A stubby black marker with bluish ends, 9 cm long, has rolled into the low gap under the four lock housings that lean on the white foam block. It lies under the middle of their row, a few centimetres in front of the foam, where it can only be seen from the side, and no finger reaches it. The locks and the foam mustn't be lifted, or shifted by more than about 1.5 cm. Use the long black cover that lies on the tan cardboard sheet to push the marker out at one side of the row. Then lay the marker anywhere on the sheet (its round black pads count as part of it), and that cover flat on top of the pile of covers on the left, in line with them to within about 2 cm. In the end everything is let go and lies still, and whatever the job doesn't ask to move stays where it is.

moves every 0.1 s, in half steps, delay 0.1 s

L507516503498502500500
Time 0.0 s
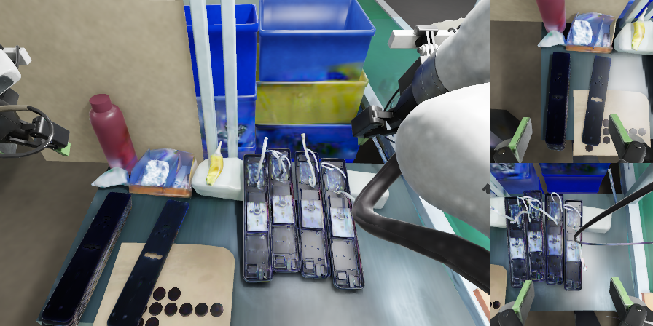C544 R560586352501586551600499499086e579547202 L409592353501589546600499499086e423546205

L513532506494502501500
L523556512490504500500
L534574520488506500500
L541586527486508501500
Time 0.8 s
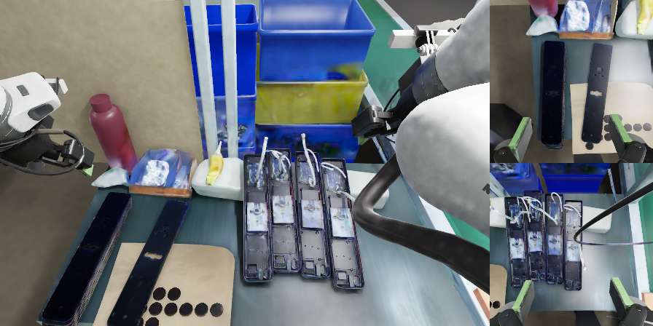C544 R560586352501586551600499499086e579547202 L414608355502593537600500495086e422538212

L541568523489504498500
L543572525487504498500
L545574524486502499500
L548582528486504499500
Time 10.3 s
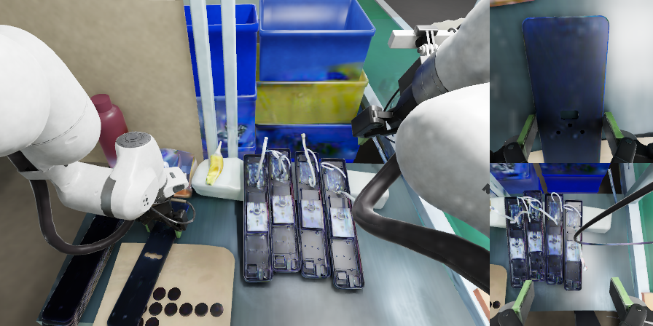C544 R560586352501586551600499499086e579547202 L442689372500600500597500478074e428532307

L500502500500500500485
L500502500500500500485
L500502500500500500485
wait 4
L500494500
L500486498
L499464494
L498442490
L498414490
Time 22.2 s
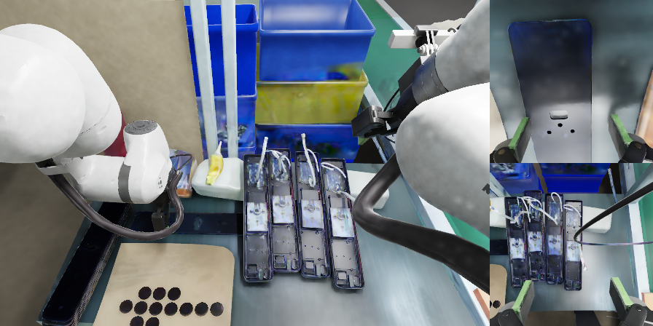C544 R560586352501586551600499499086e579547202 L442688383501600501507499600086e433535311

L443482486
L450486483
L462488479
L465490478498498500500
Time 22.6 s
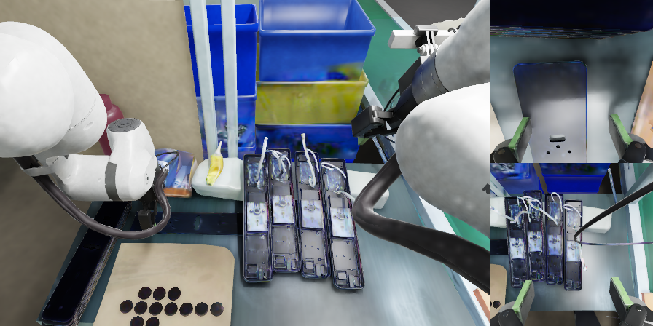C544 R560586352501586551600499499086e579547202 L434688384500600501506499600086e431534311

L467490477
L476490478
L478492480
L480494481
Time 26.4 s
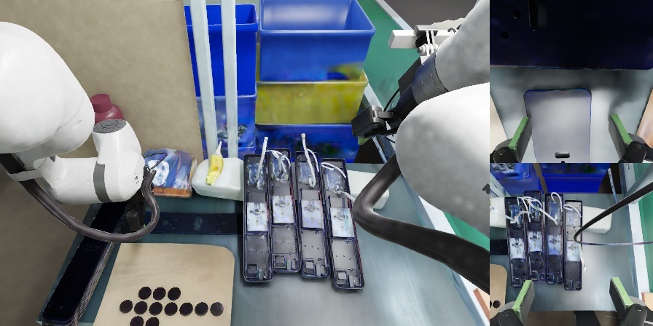C544 R560586352501586551600499499086e579547202 L427688384501600501505499600086e428534311

L492492479
L494498481
L497504486
L499508492
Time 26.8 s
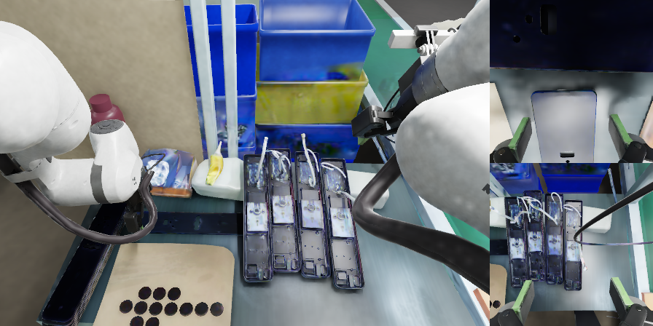C544 R560586352501586551600499499086e579547202 L426688381501600500505500600086e428533310

L499510496
L500512498
L500510500
L500510502
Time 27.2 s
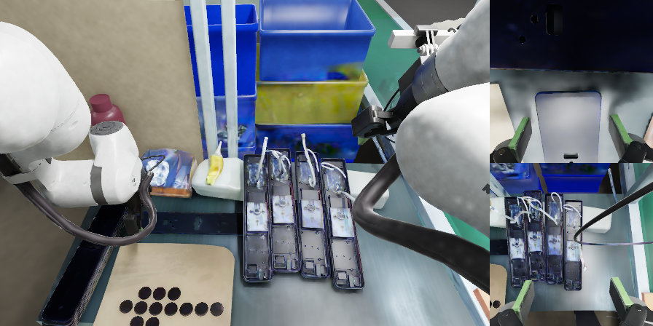C544 R560586352501586551600499499086e579547202 L426688381501600499505500600086e428533310

L500510502
L500510502
L501510504
L501508504
L501506504
L502504502
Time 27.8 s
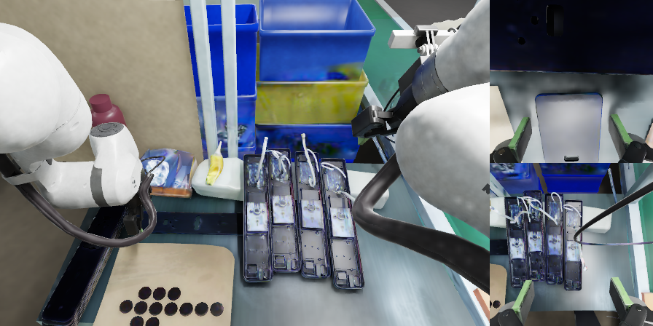C544 R560586352501586551600499499086e579547202 L426689381501600500505500600086e428534310

L503502504
L503500504
hold
hold
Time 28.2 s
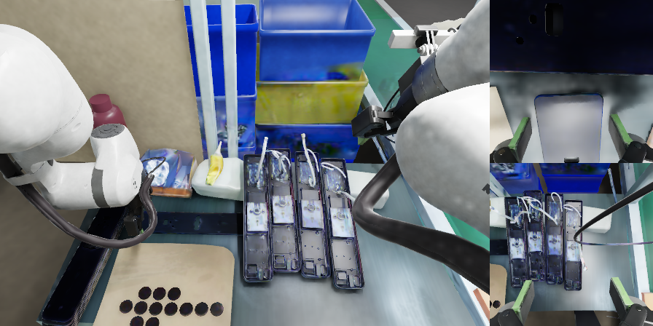C544 R560586352501586551600499499086e579547202 L426689381500600500505500600086e428534311

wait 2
L500498502498500500496
hold
L500498500498500500492
hold
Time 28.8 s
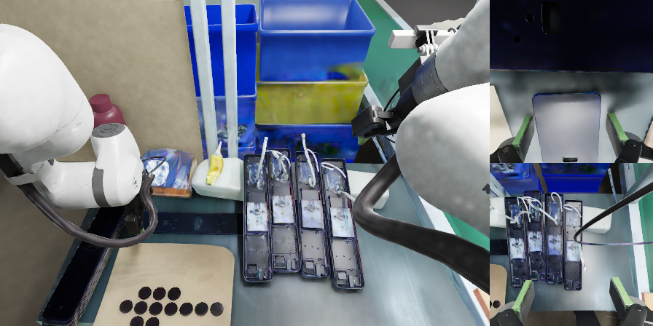C544 R560586352501586551600499499086e579547202 L427689381500600500506500600081e428534311

L497500496498498500493
L497500496
L497500496498498500480
L500500498498500500483
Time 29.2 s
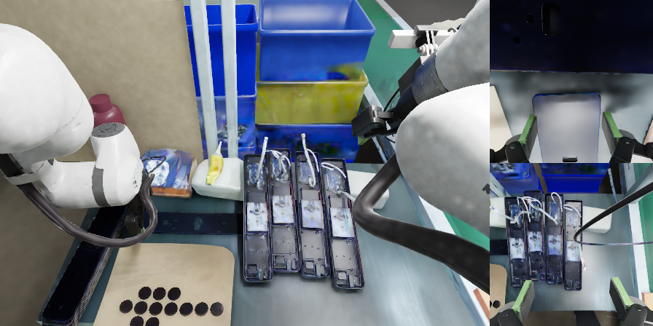C544 R560586352501586551600499499086e579547202 L426689381500600500505500600073e428534311

L502502500500500500485
L502502498500500500485
L502502498500500500485
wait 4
L502494500
L502486500501500504490
L502474502
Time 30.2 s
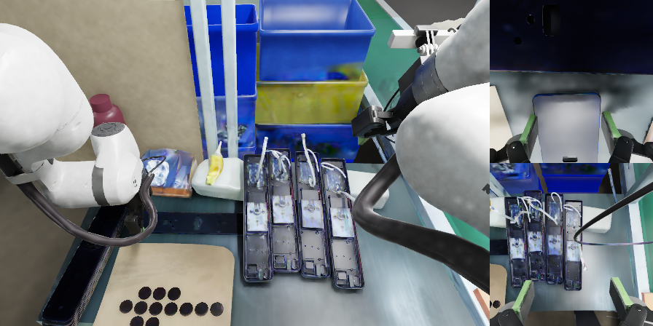C544 R560586352501586551600499499086e579547202 L426689381500600500505500600072e429534311

L504464501499500506490
L510458500501500506490
L518452501501500506490
L540460499
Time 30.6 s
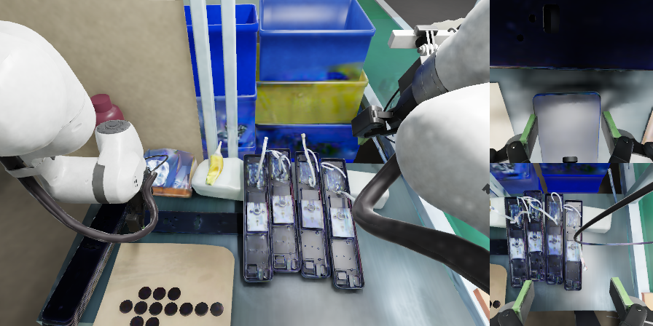C544 R560586352501586551600499499086e579547202 L427687381497600499506501600072e430533309

L558468498501500504490
L570476495
L575480497
L569482498
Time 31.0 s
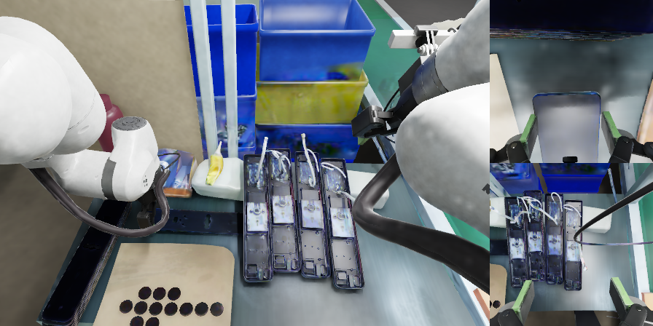C544 R560586352501586551600499499086e579547202 L435685381495600499506501600072e433532307

L561482499
L555482500
L551484501
L553484501
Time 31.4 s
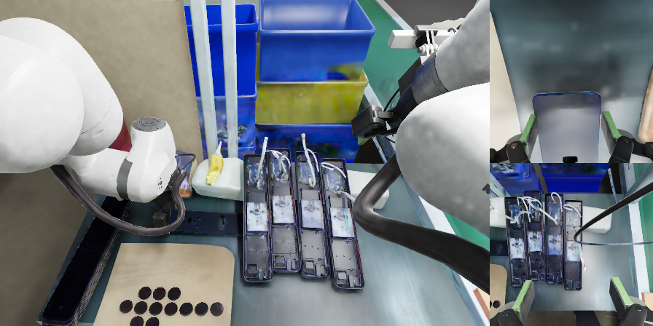C544 R560586352501586551600499499086e579547202 L445685380494600499506501600072e437532306

L553486501
L539486503
L535488504
L531490504
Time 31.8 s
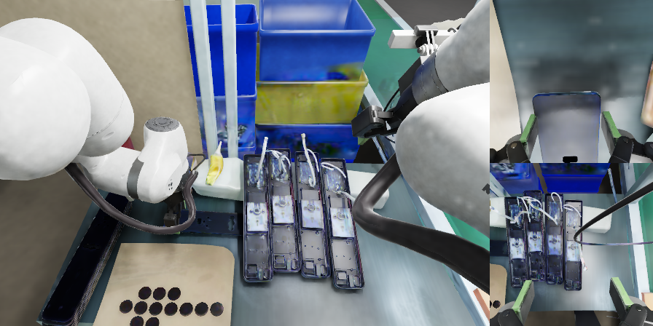C544 R560586352501586551600499499086e579547202 L451684379494600499506501600072e439532305

L531490504
L529490505
L527492505
L525492506
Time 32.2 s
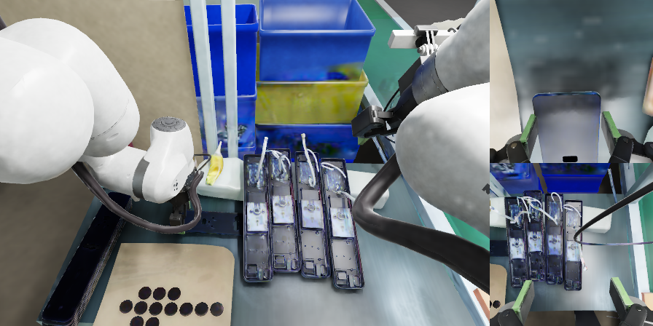C544 R560586352501586551600499499086e579547202 L455684378494600499506501600072e440532305

L525492506
L525492506
L521492506
L516492507
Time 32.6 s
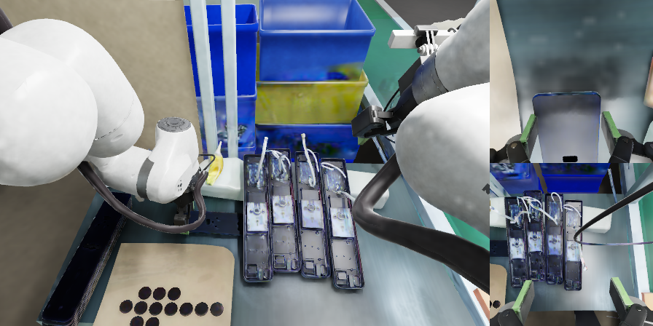C544 R560586352501586551600499499086e579547202 L458684378494600499506501600072e441532305

L512492508
L507492507
L505494507
L503494506
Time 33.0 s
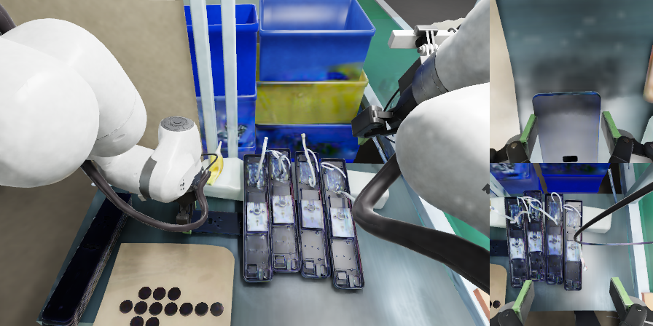C544 R560586352501586551600499499086e579547202 L459684379494600499506501600072e441533305

L500496502
hold
hold
hold
L512500498
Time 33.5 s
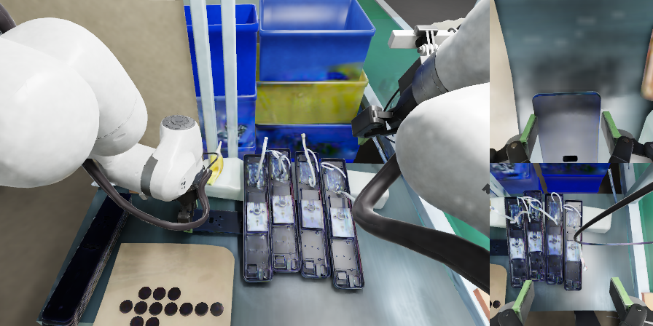C544 R560586352501586551600499499086e579547202 L460683379494600500506501600072e441533305

L528500495
L545502492
L555502490
L561504489
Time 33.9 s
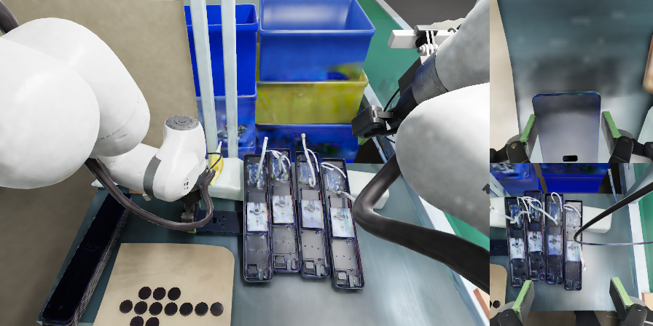C544 R560586352501586551600499499086e579547202 L463683379495600500505501600072e442533304

L565506488500500500490
L563508489
L559510489
L537510491500506500490
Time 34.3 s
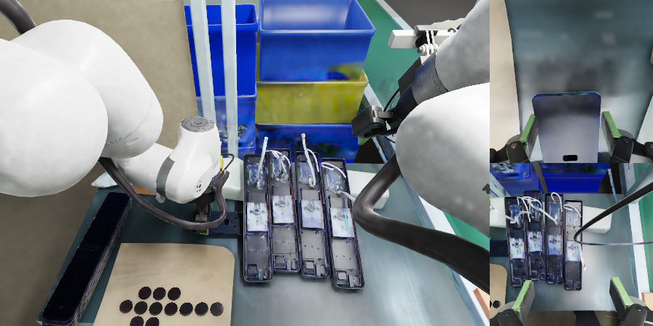C544 R560586352501586551600499499086e579547202 L472683377495600500504500600072e444533304

L519510491500510500490
L504510491500512500490
L498508490500516500490
L504508489500516500490
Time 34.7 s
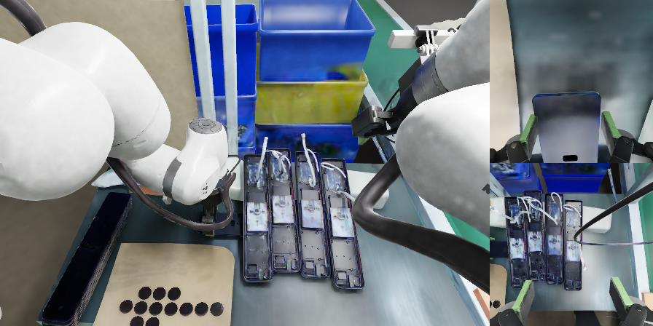C544 R560586352501586551600499499086e579547202 L475683376495600500505500600072e445533304

L512508488500514500490
L522510488500512498490
L528510489500510498490
L531510490500510498490
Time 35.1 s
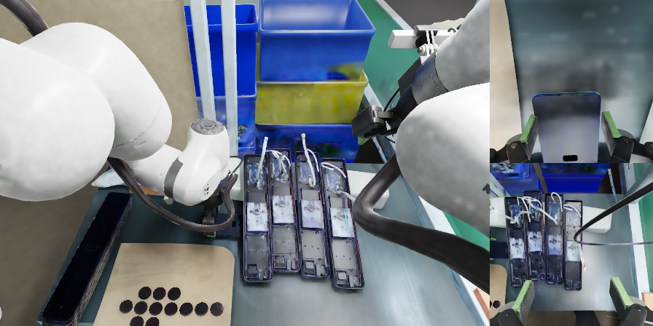C544 R560586352501586551600499499086e579547202 L476684375495600500508501600072e445533304

L530508495500508498490
L530508495502506500490
L528510497
L530510497
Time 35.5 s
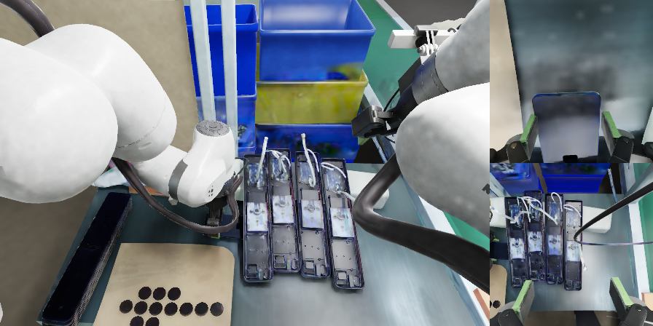C544 R560586352501586551600499499086e579547202 L479684374496600500510501600072e446534304

L526510497
L520508498
L514508499
L510506500
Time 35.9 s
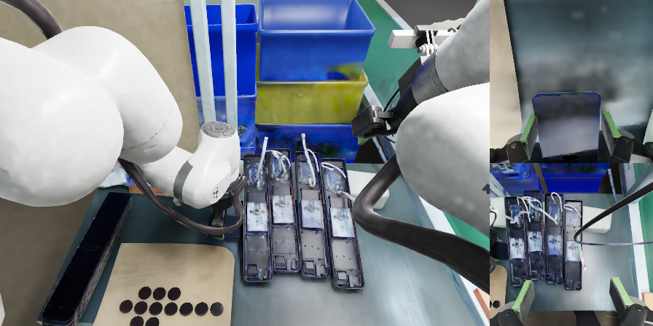C544 R560586352501586551600499499086e579547202 L482684374496600500510500599072e448534304

L508506501
L508506501
L508506501
L506506501
L504506499
L500504500
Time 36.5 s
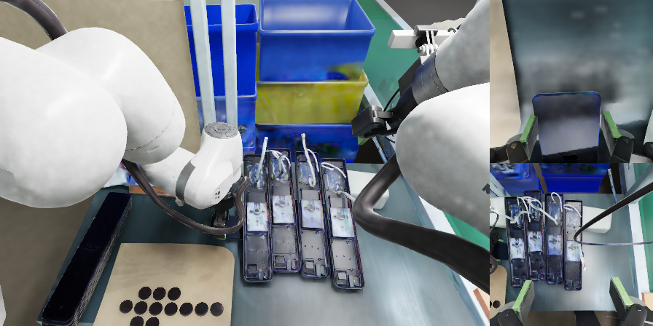C544 R560586352501586551600499499086e579547202 L483685374496600500511500599072e448535304

hold
hold
hold
hold
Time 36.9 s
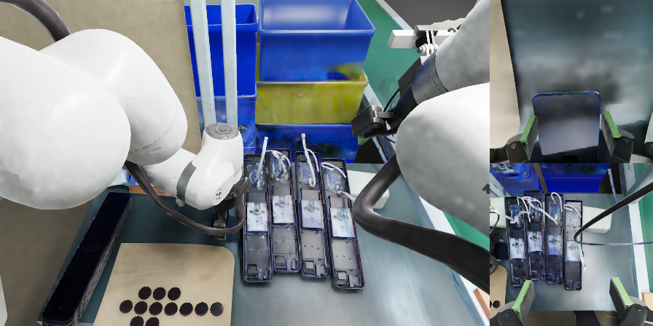C544 R560586352501586551600499499086e579547202 L483685374495600500511500599072e449535304

hold
hold
hold
hold
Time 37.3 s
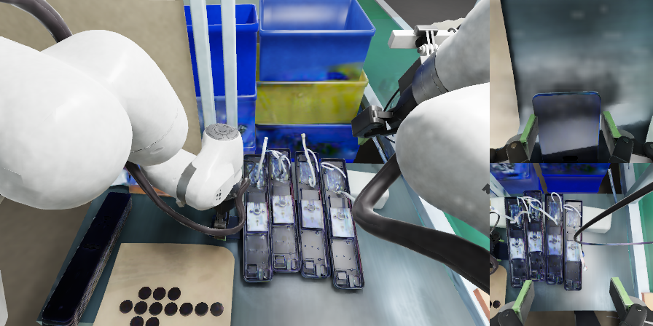C544 R560586352501586551600499499086e579547202 L483685374496600500511500599072e449535304

L506498499500502498490
L514500497
L521500494
L525502493
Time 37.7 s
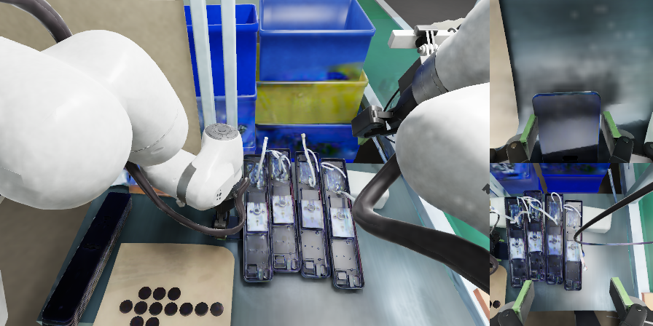C544 R560586352501586551600499499086e579547202 L484685374496600501511500599072e449535304

L529502493498502498490
L524502496
L524504498
L524504498
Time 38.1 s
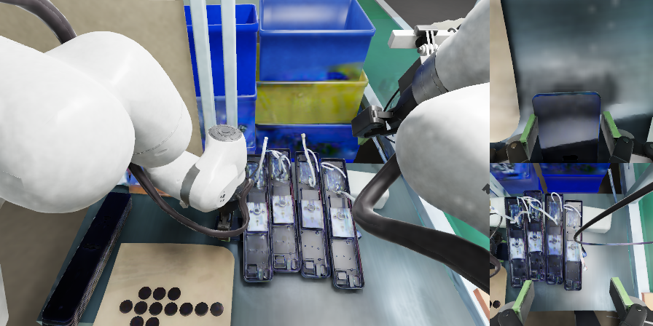C544 R560586352501586551600499499086e579547202 L486685373497600501512500599072e450535304

L526504497498500498490
L524504498
L518502499
L514502499
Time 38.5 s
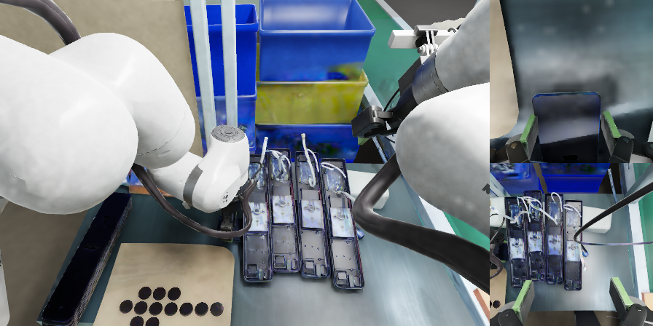C544 R560586352501586551600499499086e579547202 L488686373497600500512500599072e451535304

L512500500
L512500500
L512500500
L510502500
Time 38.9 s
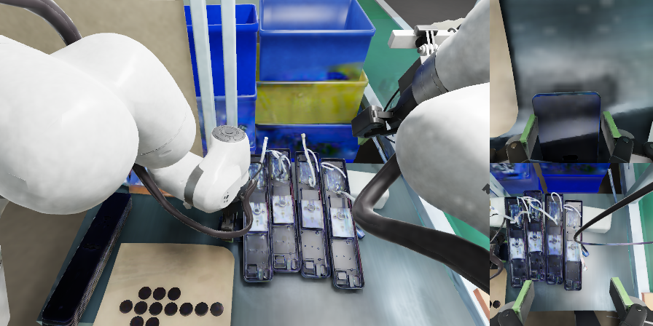C544 R560586352501586551600499499086e579547202 L489686373498600500512500599072e451536304

L506502499
hold
hold
L496498499
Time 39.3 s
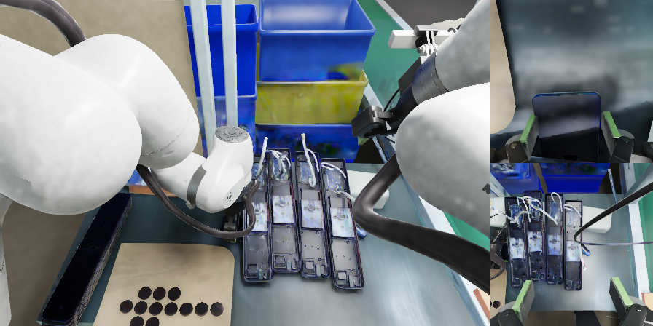C544 R560586352501586551600499499086e579547202 L490686373498600500513500599072e451536304

L496498501
L494498501
L494498501
L496498501
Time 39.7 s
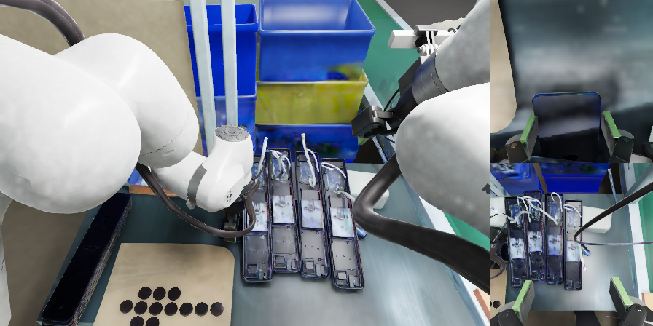C544 R560586352501586551600499499086e579547202 L490686373498600499512501599072e451536305

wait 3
L484498503
L472498503
L468496504
L472496503502498500490
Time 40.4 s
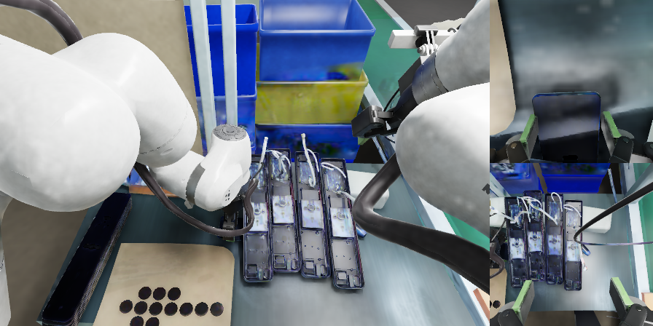C544 R560586352501586551600499499086e579547202 L489686373498600499511501599072e451536305

L480496500502498500490
L493498495
L503498493
L511498492
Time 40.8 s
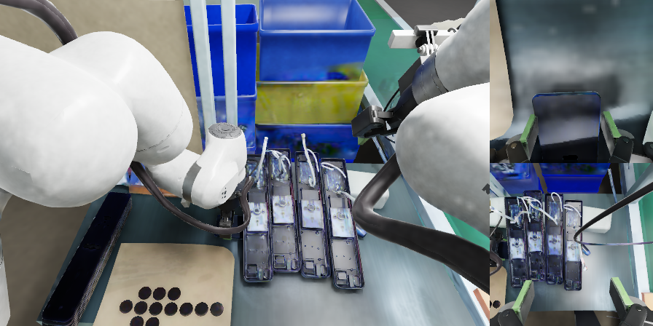C544 R560586352501586551600499499086e579547202 L487686375498600499509501600072e450536305

L511498492
L517498491
L521498492
L525498491
L521498494
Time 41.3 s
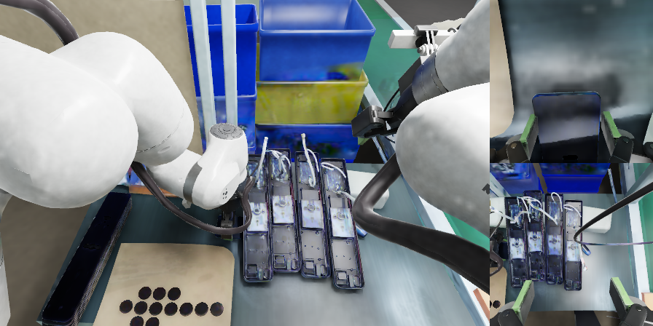C544 R560586352501586551600499499086e579547202 L488686374498600499508501600072e450536305

L517500495
L511500496
L509500496
L509500496
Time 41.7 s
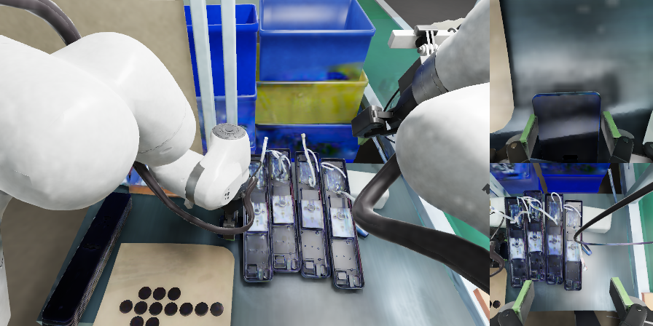C544 R560586352501586551600499499086e579547202 L489686374498600500508501600072e450536305

L509500496
L508502497
L504502497
hold
L496502503
